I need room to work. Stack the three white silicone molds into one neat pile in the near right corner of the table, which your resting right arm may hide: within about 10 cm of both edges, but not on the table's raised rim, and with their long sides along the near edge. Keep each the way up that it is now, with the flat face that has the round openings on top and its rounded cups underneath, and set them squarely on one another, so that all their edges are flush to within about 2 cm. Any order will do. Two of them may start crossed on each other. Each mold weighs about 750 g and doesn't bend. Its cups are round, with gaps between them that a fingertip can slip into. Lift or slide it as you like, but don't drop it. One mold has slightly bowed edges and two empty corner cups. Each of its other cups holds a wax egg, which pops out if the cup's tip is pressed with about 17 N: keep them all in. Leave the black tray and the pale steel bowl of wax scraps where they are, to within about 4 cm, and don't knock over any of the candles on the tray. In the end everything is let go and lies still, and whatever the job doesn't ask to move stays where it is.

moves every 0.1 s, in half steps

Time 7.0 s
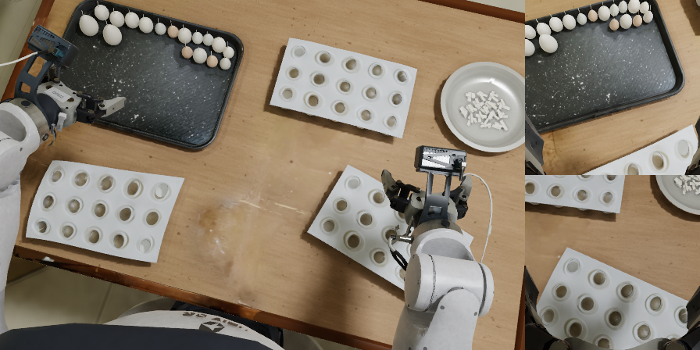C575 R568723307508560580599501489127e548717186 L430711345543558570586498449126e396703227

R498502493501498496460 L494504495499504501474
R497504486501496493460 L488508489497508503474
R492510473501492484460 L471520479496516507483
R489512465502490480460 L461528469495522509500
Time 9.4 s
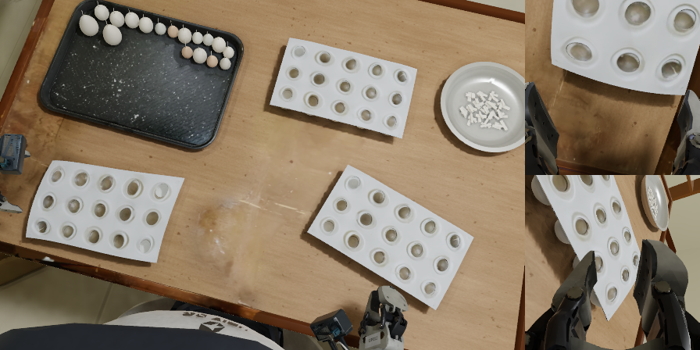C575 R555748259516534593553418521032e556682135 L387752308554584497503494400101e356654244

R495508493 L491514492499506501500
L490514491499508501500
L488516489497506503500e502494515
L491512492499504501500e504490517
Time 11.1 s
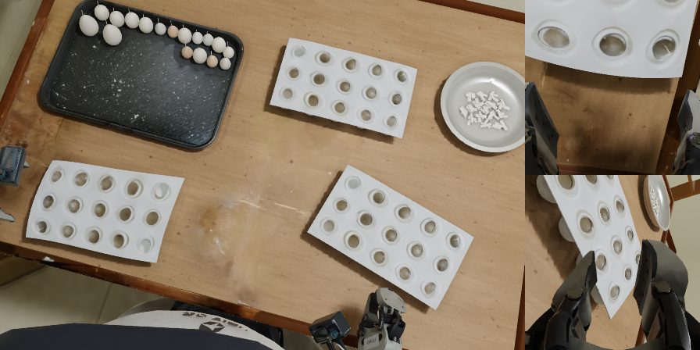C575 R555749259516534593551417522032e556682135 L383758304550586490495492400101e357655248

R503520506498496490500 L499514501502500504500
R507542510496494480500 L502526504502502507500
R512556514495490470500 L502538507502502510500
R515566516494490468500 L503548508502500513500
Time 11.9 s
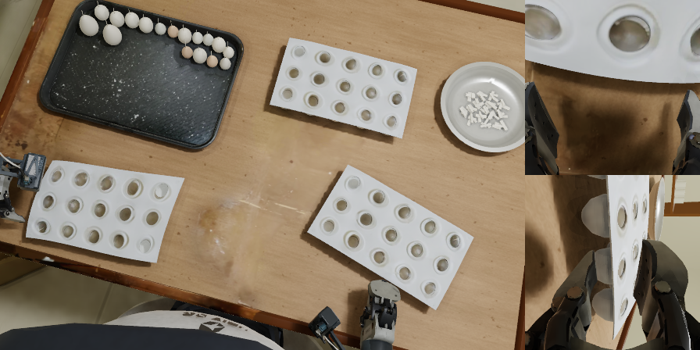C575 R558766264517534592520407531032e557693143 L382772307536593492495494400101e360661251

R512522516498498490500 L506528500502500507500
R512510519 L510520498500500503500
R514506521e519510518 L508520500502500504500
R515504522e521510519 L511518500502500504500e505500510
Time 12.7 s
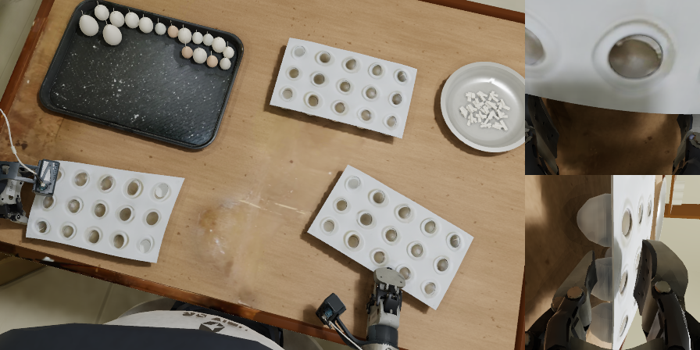C575 R562769269517534592517407532032e559697149 L384777306531595493495494400101e362663253

R509502514
R509502514
R509502511
R507502507 Le500490508
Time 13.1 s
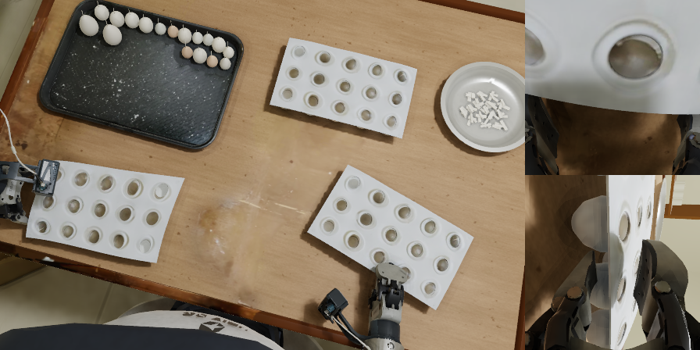C575 R563769272517534592517407532032e560698150 L384777306532595493495494400101e362663253

R506500503 Le500490508
R504500501
hold
hold
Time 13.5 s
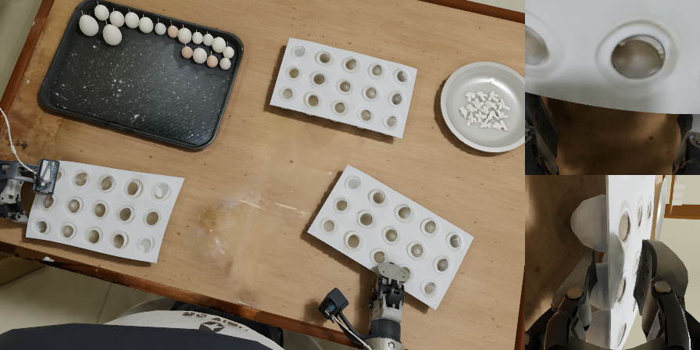C575 R563769272517534592517407532032e560699150 L384777307532595493495495400101e362662254

hold
R503500500500500500468
R503500500500500500468
R501496501501500501481
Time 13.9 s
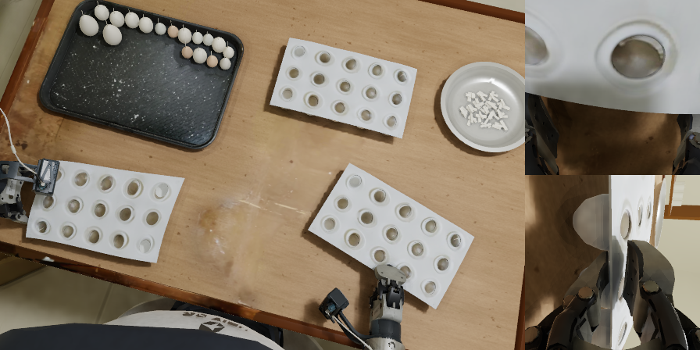C575 R563769272517534592517407531011e560698150 L384777307532595493495495400101e362662254

R503502500500500500489
R503502500500500500489
R503502500500500500489
hold
R503500500
R503492500506500497490
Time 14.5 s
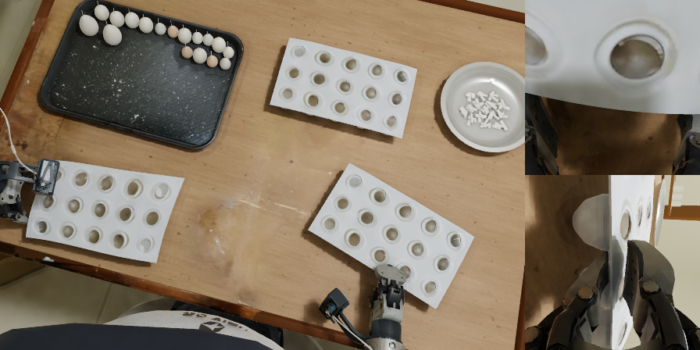C575 R563768272517533593517406531011e560699150 L384777307532595493495495400101e362662254

R503482500510500493490
R501468499519502488490
R500456500526502486492
R497456497528500485495e502502504
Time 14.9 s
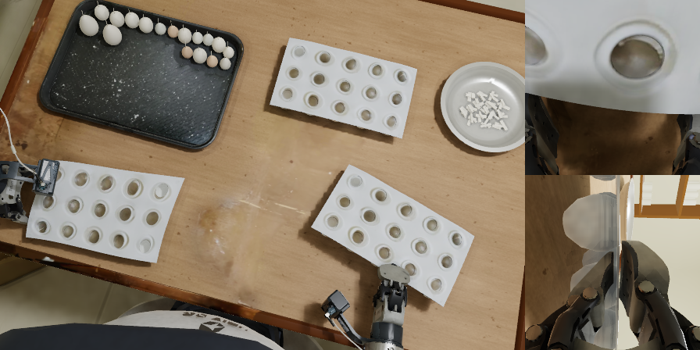C575 R564762272520518596508402517003e559699150 L384777307532595493495495400101e362662254

R497452497530500482500e506504508
R496462504521498489500
R497482506507500498500
R497492503
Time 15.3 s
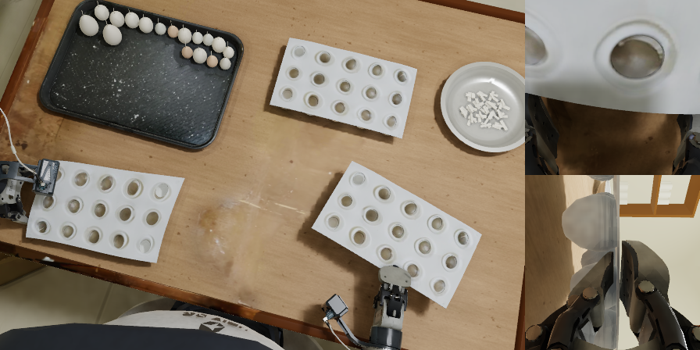C575 R564758271521508598502400508003e559699151 L384777307532595493495495400101e362662254

R496488504
R496486504
R496486504
R497490503
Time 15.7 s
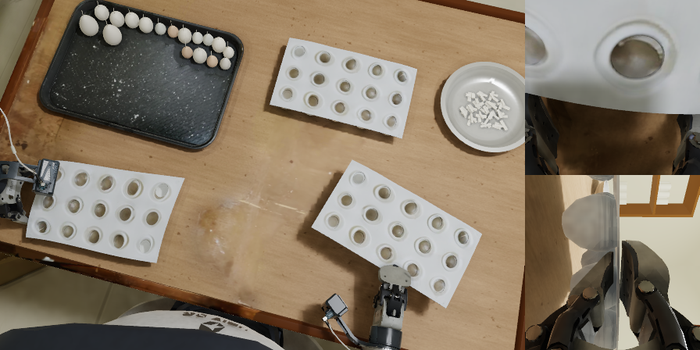C575 R564757272520507598502400507003e559699151 L384777307532595493495495400101e362662254

R499494501
R499496501
hold
hold
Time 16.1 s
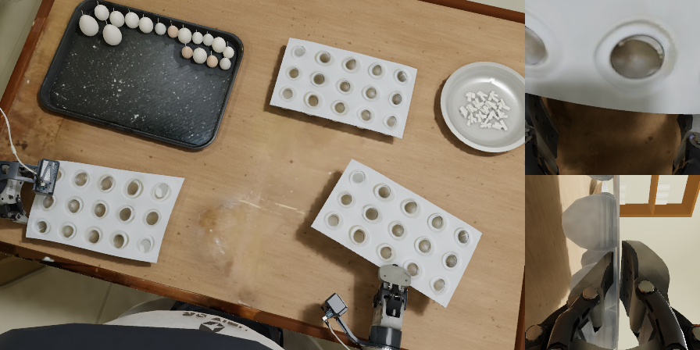C575 R564756272520506598502400506003e560699151 L384777307532595493495495400101e362662254

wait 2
R504498501 L504500498500498500500
R509496502501498499497 L510500498497496500500
R517492505501496499497 L525500496
R526492507 L542500495498496496500
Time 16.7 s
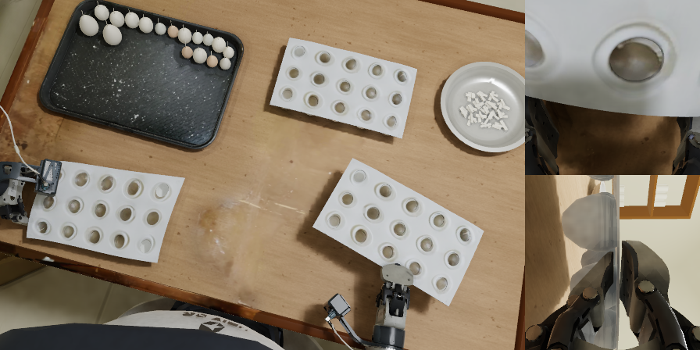C575 R566755272519506598502400506003e562698151 L385777306530595492498493400101e362662254

R533488509501496499497e541488508 L565496495500498492500
R534484510501494499497e547486511 L571496497501502493500
R537482513501492499497 L578496498501504493500
R540480513503492500497 L579496497500504492500e508502512
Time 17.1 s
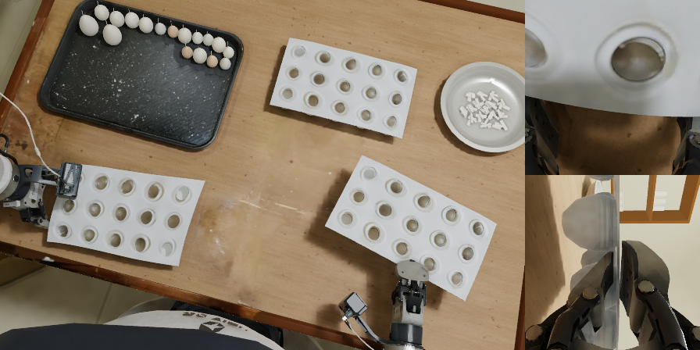C575 R572753274515505599502400505003e570696153 L397777304533594492497492400101e362663253

R547478514503492497497 L583496495500504492500e508502515
R550480514503492497497 L580496492500504494500
R551484512503492497497 L582496491500504492500
R551486512503494497497 L583496490500504492500
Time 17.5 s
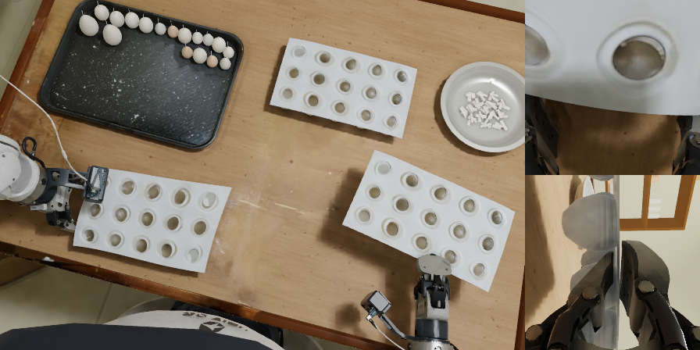C575 R581749276509503600501400503003e577693155 L410777302535593491495492400101e364664255

R551486512501494496497 L580496492500502492500
R553486513501492496497 L583494492500502492500
R556486513503492497497e517494511 L583494492500502492500
R556486513503494497497e512498511 L583492492501502490500
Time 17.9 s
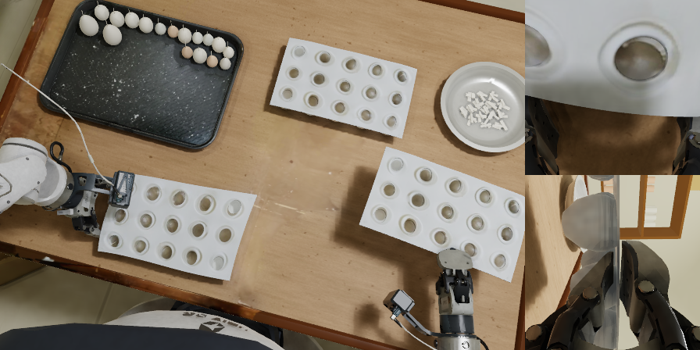C575 R589746279502501600500400501003e582690158 L424777300538592489493491401101e366667256

R560490512501496499497 L582492491501502490500
R559492513501494499497 L580492490500502492500
R559490513503494497497 L580494490501500493500e518514516
R559490513503494497497 L584492488500500492500e520516516
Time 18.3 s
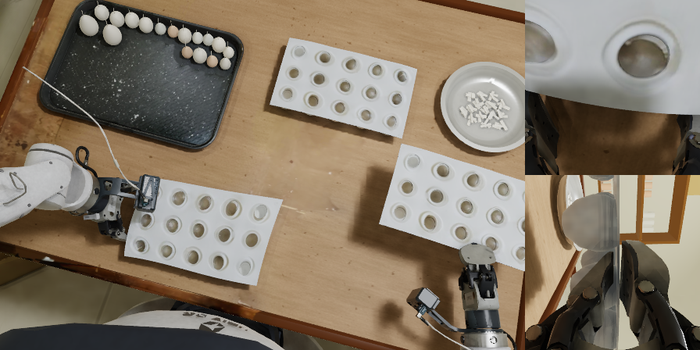C575 R598745281497500600500400500003e586690162 L437777297541591490493492401101e369671258

R559492513503494497497e504512520 L580494484498502493500
R560492515503494497497e499516521 L577494487498502493500
R564494513501496499497 L580494487500502492500
R566492514503498497497 L581492485500502492500
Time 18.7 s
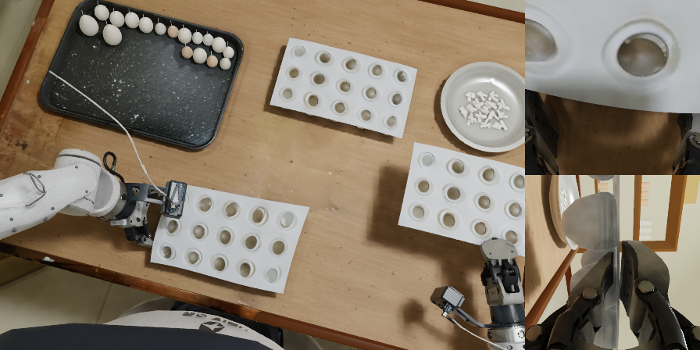C575 R607744283490499600499400499003e587692166 L450777295543590488492491401101e373675260

R543494510 L577494484500500492500
R521496503 L580492484500500492500
R508498500 L579492483498500493500
R508498500e490510499 L579492483498502493500
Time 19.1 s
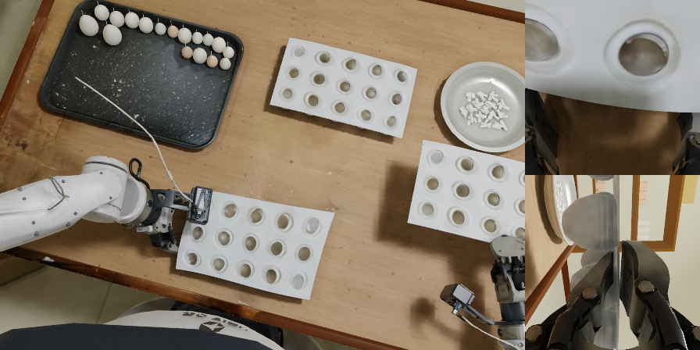C575 R610744284490498599498400498003e587693168 L464777291545588488492491401101e378680261

R508498500e489510498 L580492484500502492500
R514498499 L577494484500500492500
R511498500 L576494486498500493500
L574494487498500493500
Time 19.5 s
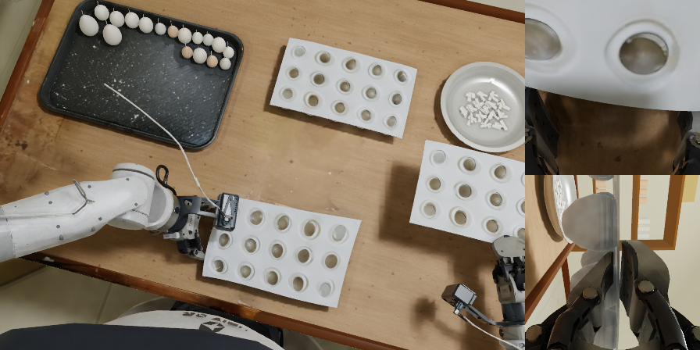C575 R611744284491498600498400498003e586694168 L477776288548587487491490401101e385685262

L577492487498500493500e541534497
L576494486498500493500e541532494
L576492486500500492500
Re489510498 L573494489501500493500
